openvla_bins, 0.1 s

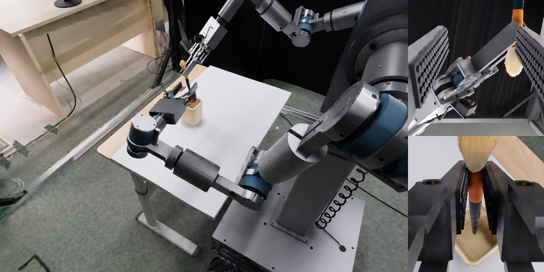R -72 -249 1005, -59 69 42, -34 -68 64, 11. L -58 -179 934, 31 -59 75, -94 -10 31, 51. Camera 856, 0 -68 -73

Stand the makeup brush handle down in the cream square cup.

129 130 128 128 128 128 0 128 128 128 128 128 128 142
